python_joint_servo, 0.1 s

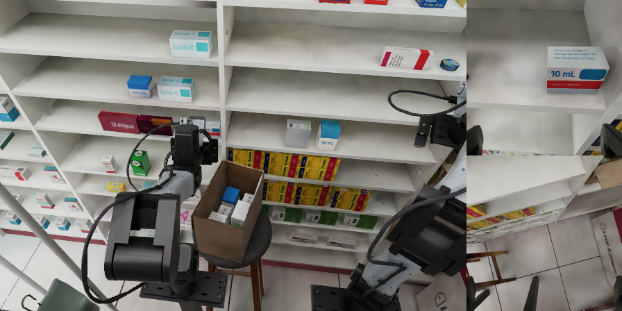R joints -32 80 101 -84 -8 -16, 259 -347 406, 45 -11 -89, -25 -97 -1, 98. L joints 4 65 27 13 -1 0, 357 237 255, 90 8 -42, 9 -100 0, 83. Camera -265 55 886, 68 8 -73, 12 -99 0
right.servo_j([-0.567, 1.403, 1.754, -1.465, -0.146, -0.274])
right.gripper.move(0.098)
left.servo_j([0.063, 1.132, 0.469, 0.233, -0.025, -0.006])
left.gripper.move(0.083)

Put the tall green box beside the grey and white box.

left.servo_j([0.216, 1.163, 0.449, 0.301, 0.205, 0.084])
left.gripper.move(0.082)
